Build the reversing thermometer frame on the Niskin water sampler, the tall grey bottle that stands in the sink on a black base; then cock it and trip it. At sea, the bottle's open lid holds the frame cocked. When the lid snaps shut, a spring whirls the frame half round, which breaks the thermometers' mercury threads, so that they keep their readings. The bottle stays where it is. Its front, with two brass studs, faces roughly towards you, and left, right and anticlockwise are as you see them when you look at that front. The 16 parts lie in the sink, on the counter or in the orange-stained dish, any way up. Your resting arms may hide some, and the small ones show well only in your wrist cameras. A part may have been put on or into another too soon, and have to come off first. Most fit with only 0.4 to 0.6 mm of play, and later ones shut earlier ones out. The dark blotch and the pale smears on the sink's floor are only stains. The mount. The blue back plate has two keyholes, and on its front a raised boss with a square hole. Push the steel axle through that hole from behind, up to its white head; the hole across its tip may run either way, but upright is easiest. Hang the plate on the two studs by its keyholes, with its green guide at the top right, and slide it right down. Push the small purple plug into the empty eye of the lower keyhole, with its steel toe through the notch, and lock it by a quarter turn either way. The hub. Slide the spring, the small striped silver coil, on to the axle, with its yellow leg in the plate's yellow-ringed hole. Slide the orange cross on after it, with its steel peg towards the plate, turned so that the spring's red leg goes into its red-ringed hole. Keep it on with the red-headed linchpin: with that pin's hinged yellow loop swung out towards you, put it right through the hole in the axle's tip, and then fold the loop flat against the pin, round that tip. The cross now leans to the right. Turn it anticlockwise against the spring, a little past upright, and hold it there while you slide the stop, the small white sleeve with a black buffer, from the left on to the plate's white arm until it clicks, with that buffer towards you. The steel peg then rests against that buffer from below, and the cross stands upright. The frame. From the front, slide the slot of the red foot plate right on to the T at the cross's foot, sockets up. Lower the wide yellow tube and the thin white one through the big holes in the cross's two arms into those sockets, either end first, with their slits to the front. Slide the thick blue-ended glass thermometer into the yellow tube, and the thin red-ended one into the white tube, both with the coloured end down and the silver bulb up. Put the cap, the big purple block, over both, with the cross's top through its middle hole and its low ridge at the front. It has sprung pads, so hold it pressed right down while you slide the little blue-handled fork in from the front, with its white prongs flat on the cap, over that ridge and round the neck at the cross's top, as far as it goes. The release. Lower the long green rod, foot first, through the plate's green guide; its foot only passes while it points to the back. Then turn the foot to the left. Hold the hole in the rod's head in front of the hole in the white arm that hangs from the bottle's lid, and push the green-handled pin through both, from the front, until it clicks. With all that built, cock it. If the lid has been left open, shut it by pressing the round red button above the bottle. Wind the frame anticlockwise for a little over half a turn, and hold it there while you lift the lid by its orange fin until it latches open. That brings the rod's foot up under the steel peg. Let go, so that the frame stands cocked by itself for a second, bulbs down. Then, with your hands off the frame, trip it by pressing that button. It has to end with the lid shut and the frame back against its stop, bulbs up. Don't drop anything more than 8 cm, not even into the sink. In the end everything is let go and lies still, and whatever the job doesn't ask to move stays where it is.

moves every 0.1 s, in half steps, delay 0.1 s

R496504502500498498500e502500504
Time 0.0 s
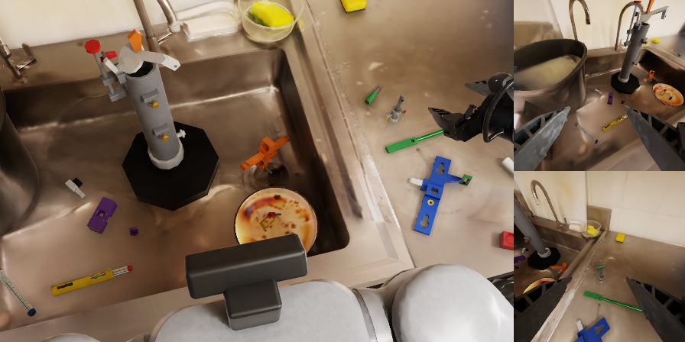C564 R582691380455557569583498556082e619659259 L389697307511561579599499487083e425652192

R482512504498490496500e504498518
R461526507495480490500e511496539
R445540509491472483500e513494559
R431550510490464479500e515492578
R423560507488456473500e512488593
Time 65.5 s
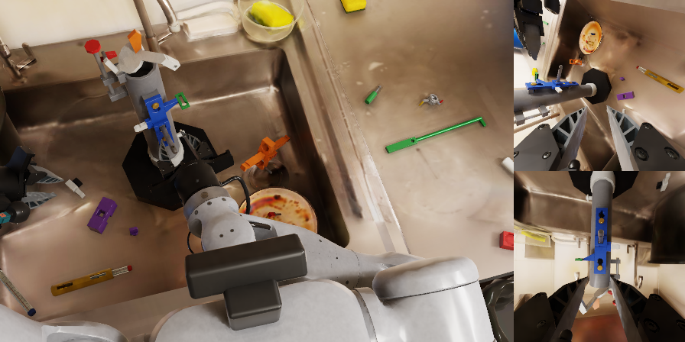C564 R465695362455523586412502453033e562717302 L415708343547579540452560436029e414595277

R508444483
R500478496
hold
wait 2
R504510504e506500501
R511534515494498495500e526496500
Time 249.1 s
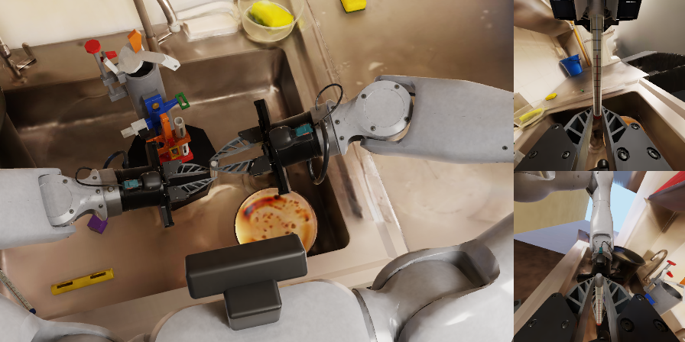C564 R483677338405526482474468591011e605625317 L483705348591524534525532409011e398624291

R498498500500500500490
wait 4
L500500502500500500514
L500500502500500500509
L500500500500500500506
hold
hold
hold
L488498497
L479494492
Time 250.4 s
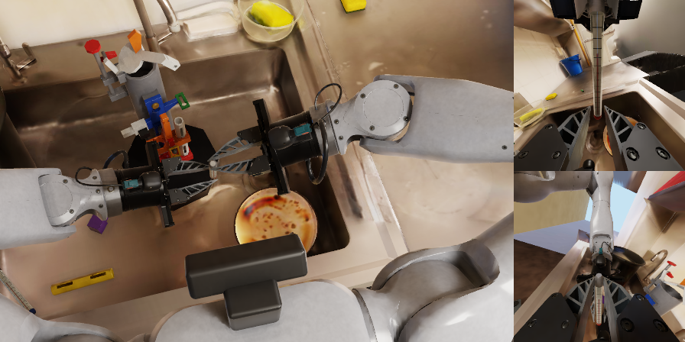C564 R483676338405525482474468591011e605625317 L482705347591524533525531408020e396625288

L471492491e472512453
L471492491e466520447
L472488496
L482490498
L465470487e476504434
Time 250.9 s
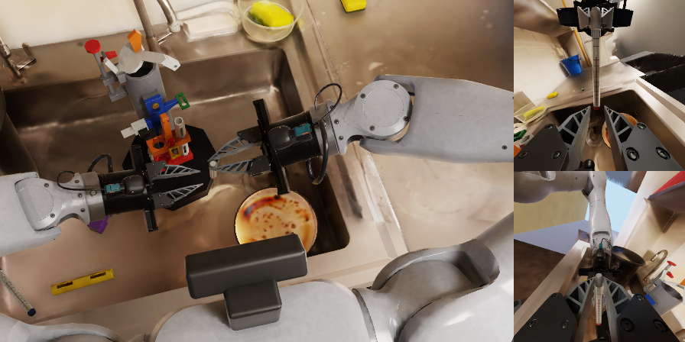C564 R483676338405525482474468591011e605625317 L476703345591524533525531408020e392626278

L444444475e469502393
L437424481
L442418479
L444418477
L444422479e511474417
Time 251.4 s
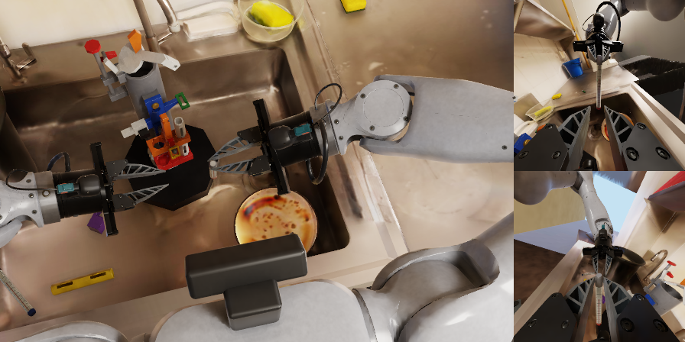C564 R483676338405526482474468591011e605625317 L462687338591524533525530408020e389623259

L465452489e506490448
L488480501
hold
hold
hold
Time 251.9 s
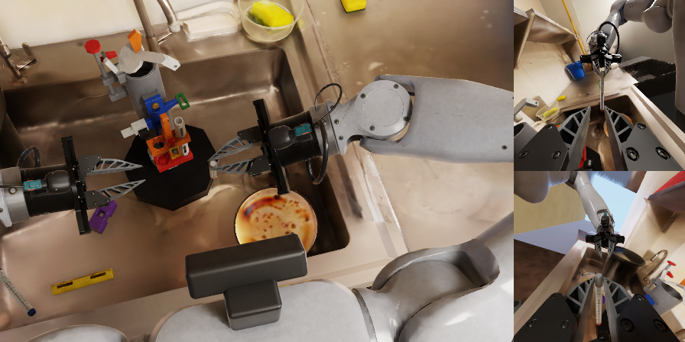C564 R483676338405526482474468591011e604625318 L458681336591524534525532409020e390621251

R495496512498506502490e498502504
R476482542492518503490e491500513
R455468576483532507490e480498526
R443462599479542508490e471498536
R443468607475544506490e466502541
R445474600472542504490e464506541
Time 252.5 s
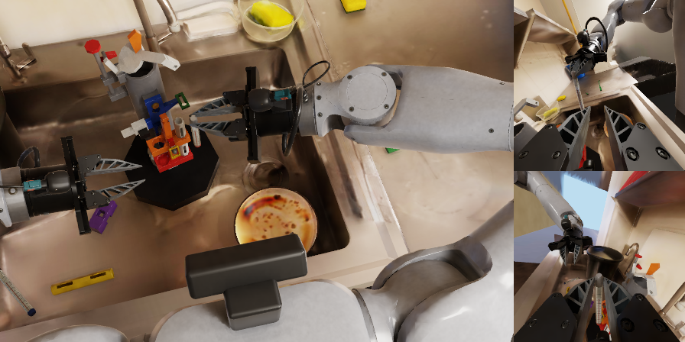C564 R473668359402519509506483598011e600625323 L458681336591524534525532409020e390621251

R453484584472538504490e467508539
R465494557478528502490e471510532
R477502530486516501490e482508521
R489502509494506499490e491504509
R496502500
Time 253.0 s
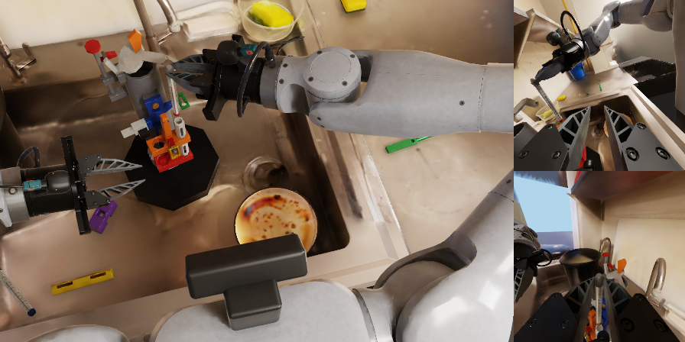C564 R466666373406521528529499596011e595626329 L458681336591524534525532409020e390621251

hold
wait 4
R500506500
R500510500
R500512500
R500514500
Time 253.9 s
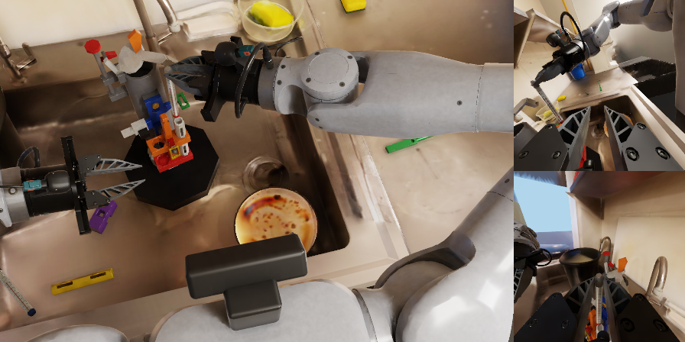C564 R465667373406521528529500596011e594627330 L458681336591524534525532409020e390621251

R500514500
R500514500
R500508502
R500504502
hold
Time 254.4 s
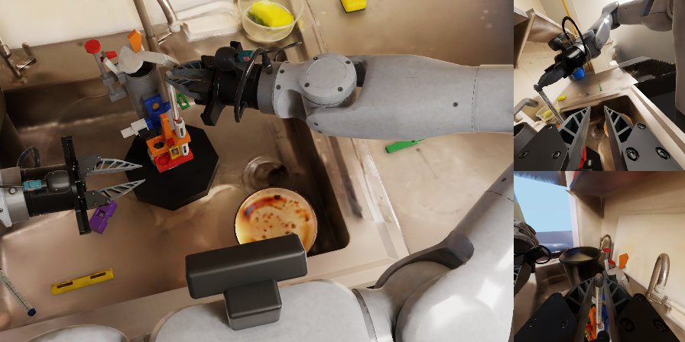C564 R465669373406521528529500596011e594627331 L458681336591524534525532409020e390621251

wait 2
R502502502
R502504502
R502504502
R502504502498500502490
R502504502
R502506504
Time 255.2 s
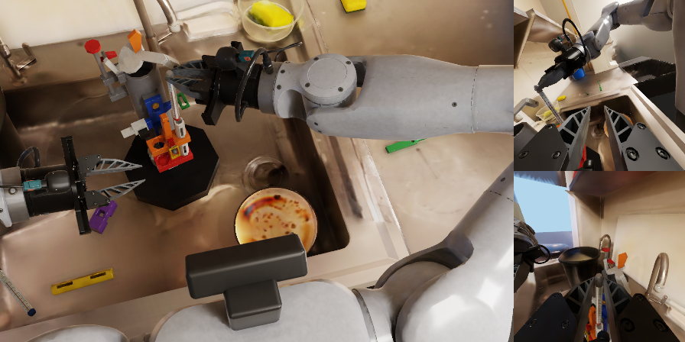C564 R465670374406521528529500596011e594628331 L458681336591524534525532409020e390621251

R502504502
hold
hold
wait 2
R500500498500502500490
hold
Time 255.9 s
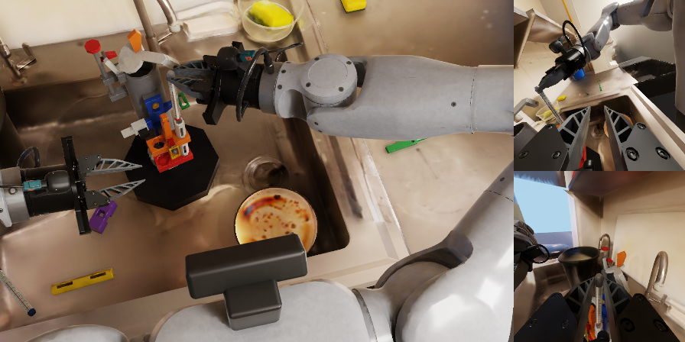C564 R465671374406521529529501596011e594628331 L458681336591524534525532409020e390621251

R502500500
R502502502
R500504502
R500506500
R500508500
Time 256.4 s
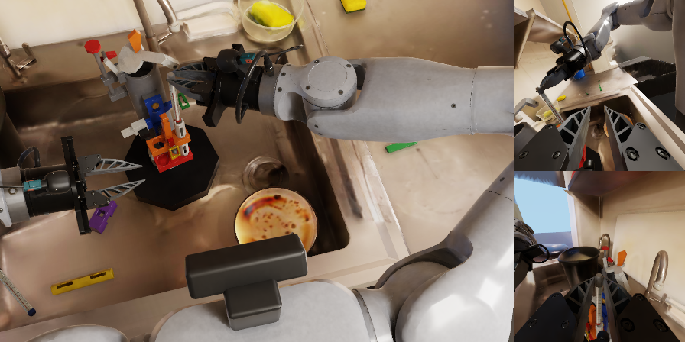C564 R466672374406520529530501596011e594628331 L458681336591524534525532409020e390621251

R500508502
R500508502
R500506502
R500508502
R500510502
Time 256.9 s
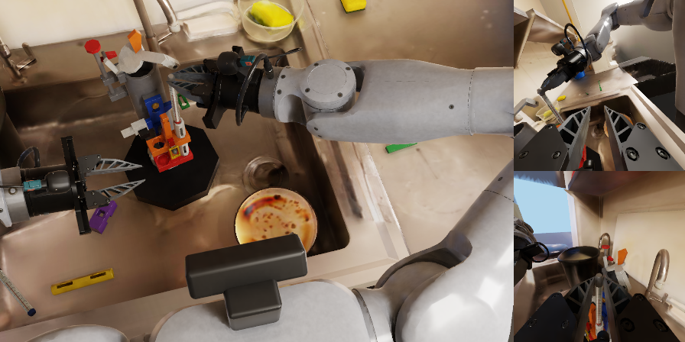C564 R465673374406520529529500596011e593629332 L458681336591524534525532409020e390621251

R502512502
R502516502
R502520502
R502524500
R500500500500500500490
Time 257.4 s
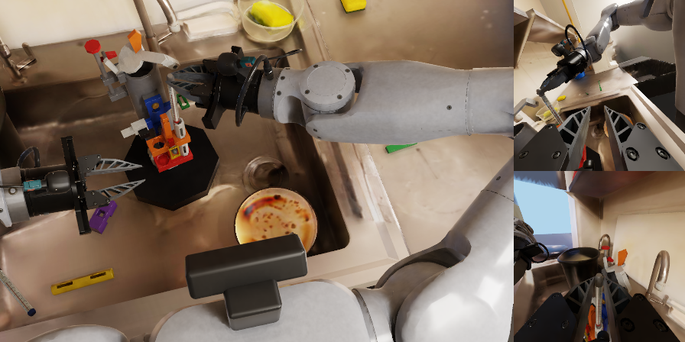C564 R465673374406518529529500596011e593629332 L458681336591524534525532409020e390621251

hold
hold
hold
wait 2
R502500500
R504498500
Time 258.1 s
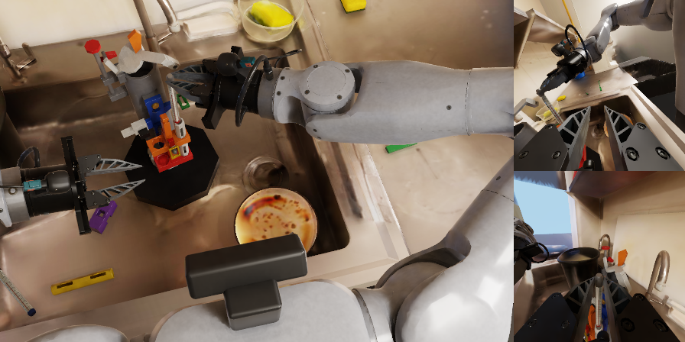C564 R465673374406518529529500596011e593629332 L458681336591524534525532409020e390621251

R504498500
hold
R500494500
R500496500
R500496500
R500496500
R498496500
R498496500
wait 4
R498500502498502500490
R498504502
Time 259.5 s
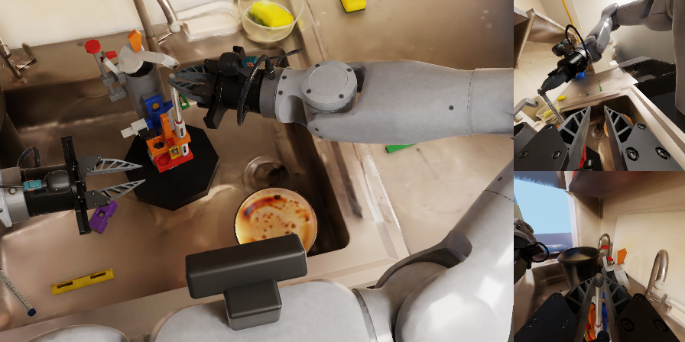C564 R466673375406519529530501595011e593629332 L458681336591524534525532409020e390621251

R498506500
R498506500
R500510500
R500512500
R500514502
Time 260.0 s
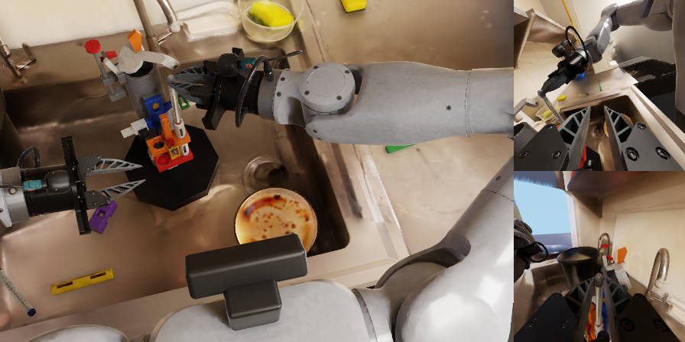C564 R465674374406519529530501595011e593630332 L458681336591524534525532409020e390621251

R500512502
R500512500
R500514500
R500514502
R502512502
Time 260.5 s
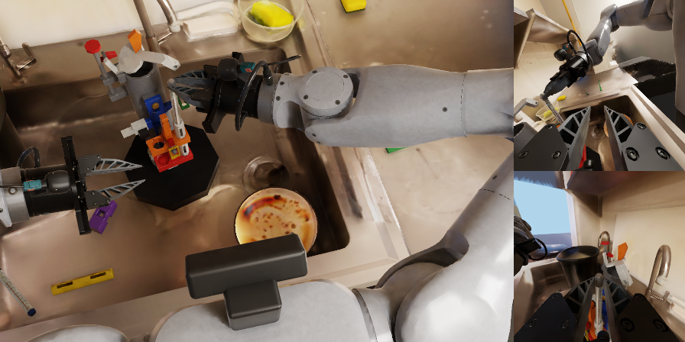C564 R465677374406519529530501595011e592630333 L458681336591524534525532409020e390621251

R502512500
R500514500
R500516502
R500512502
R500512500
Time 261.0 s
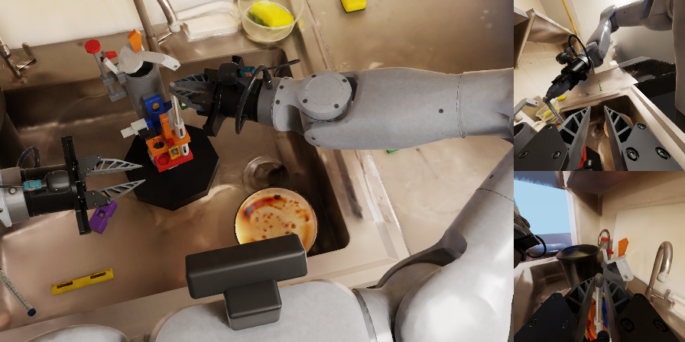C564 R465679374406519529530501595011e591631334 L458681336591524534525532409020e390621251

R500514500
R500516500
R502512500
R502512500
R500514502
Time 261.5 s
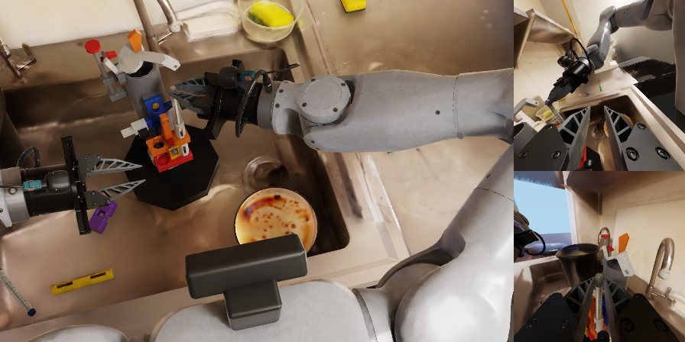C564 R465682374406519529530501595011e590632335 L458681336591524534525532409020e390621251

R500516502
R500512500
R500512500
R500514500
R500516500
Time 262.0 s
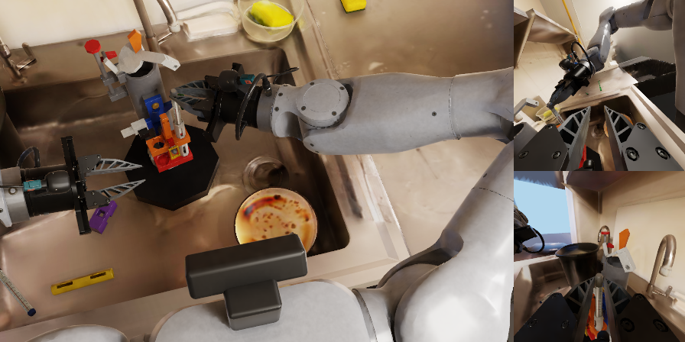C564 R465684375406519529530501595011e590633336 L458681336591524534525532409020e390621251

R502512500
R502512500
R500514502
R500516502
R500512500
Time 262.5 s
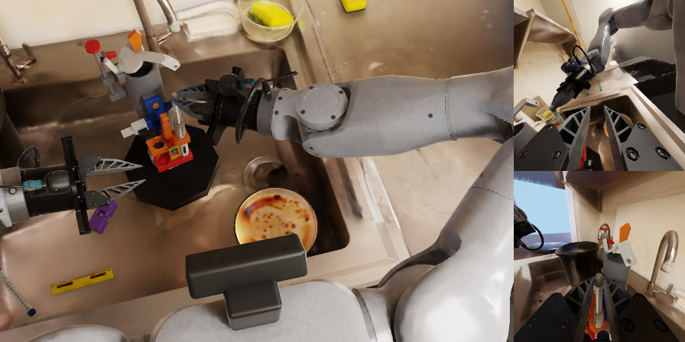C564 R465687375406519529530501595011e589634336 L458681336591524534525532409020e390621251

R502512500
R500514502
R500516502
R500512500
R502512500
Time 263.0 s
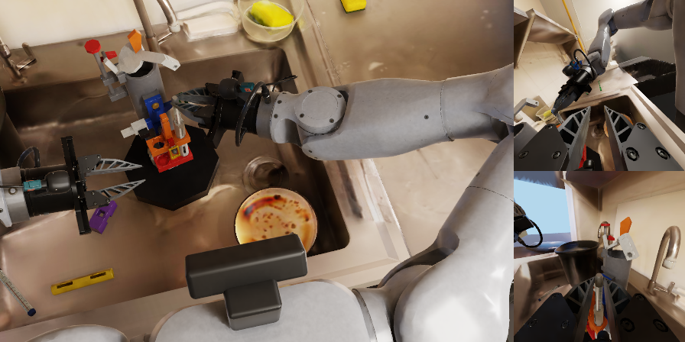C564 R465689375406519529530501595011e588635337 L458681336591524534525532409020e390621251

R502514500
R500516502
R500512502
R500512500
R502514500
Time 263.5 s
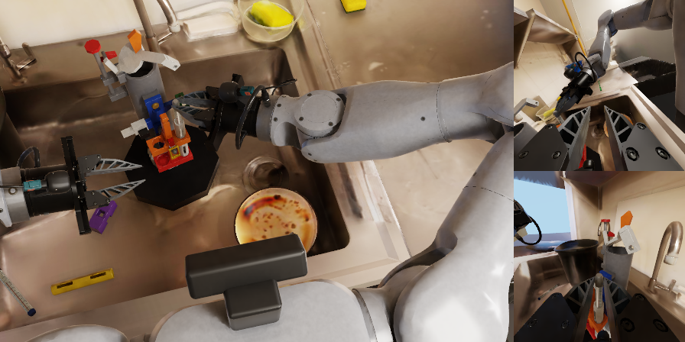C564 R465691375406519529530501595011e587636338 L458681336591524534525532409020e390621251

R502516500
R500512502
R500512500
R500514500
R500516500
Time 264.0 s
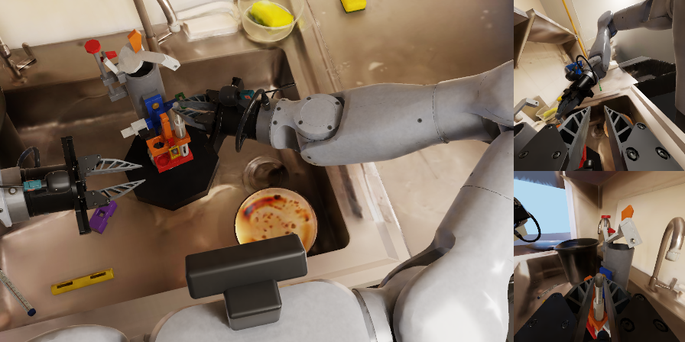C564 R464694375406519529530501595011e586637339 L458681336591524534525532409020e390621251

R502512502
R502512502
R500514500
R500516500
R500512500
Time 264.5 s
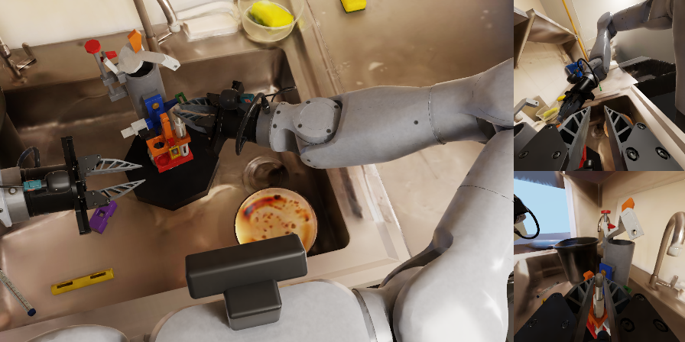C564 R464697375406519529530501595011e586638340 L458681336591524534525532409020e390621251

R502512500
R502514500
R500516502
R500514500
R500512500
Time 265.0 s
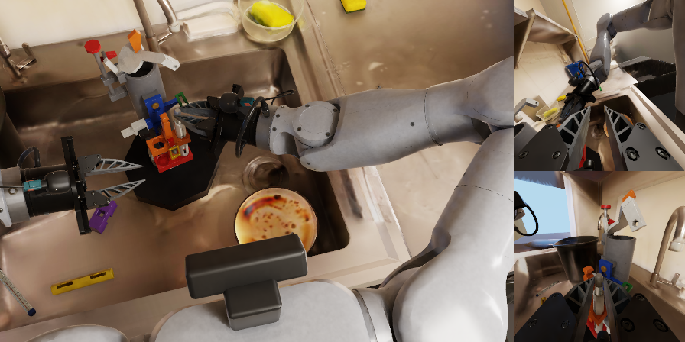C564 R464699375406519529530501595011e585640340 L458681336591524534525532409020e390621251

R502512500
R502514500
R500512502
R500514502
R502514500
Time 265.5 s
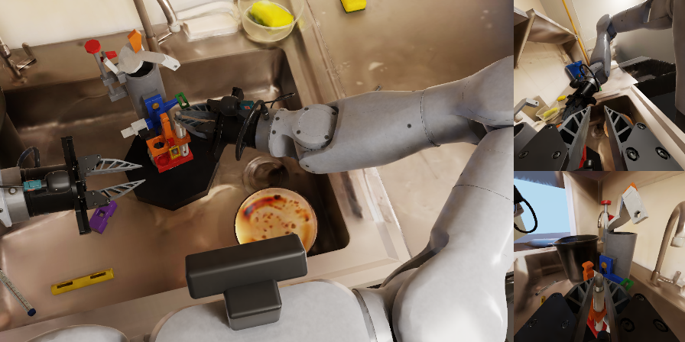C564 R464701375406519529530501595011e584641341 L458681336591524534525532409020e390621251

R502516500
R502514500
R500510500
R502506500
R502504500
